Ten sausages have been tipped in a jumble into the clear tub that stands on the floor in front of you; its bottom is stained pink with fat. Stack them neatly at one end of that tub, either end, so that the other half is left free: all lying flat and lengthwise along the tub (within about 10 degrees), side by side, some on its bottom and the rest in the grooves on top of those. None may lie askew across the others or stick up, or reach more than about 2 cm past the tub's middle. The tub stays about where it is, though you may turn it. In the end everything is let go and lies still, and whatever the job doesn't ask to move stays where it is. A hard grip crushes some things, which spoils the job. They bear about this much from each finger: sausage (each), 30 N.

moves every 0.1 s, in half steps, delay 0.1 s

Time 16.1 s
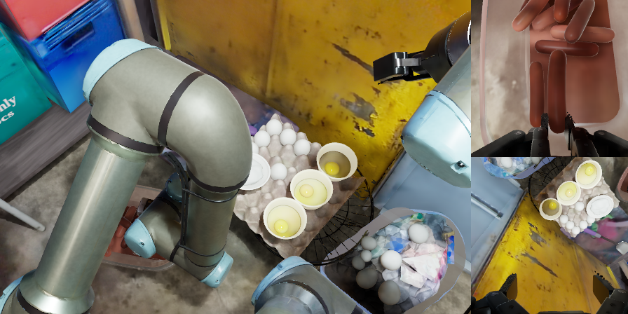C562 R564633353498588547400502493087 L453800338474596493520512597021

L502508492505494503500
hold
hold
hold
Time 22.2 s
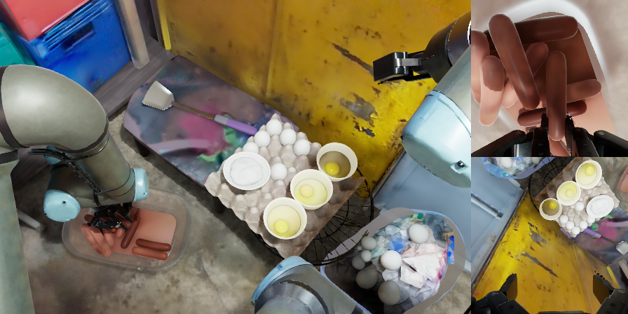C562 R564633353498588547400502493087 L425800351533591475559500580021

L524426495498498516500
L548420486496494534500
L579420477492490545500
L590422475492488543500
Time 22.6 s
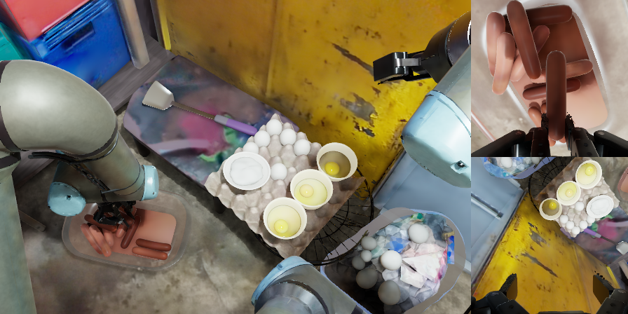C562 R564633353498588547400502493087 L432786348518595474556512582021

L561450483494492525500
L526478494499498512500
hold
hold
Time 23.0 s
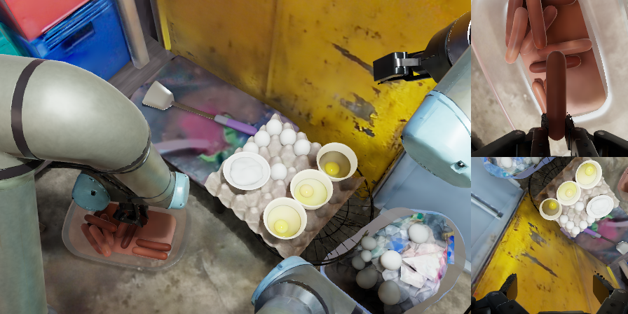C562 R564633353498588547400502493087 L440780346508596472552520583021

hold
hold
L504506499498498502500
L515522499497490505500
L527544500493482513500
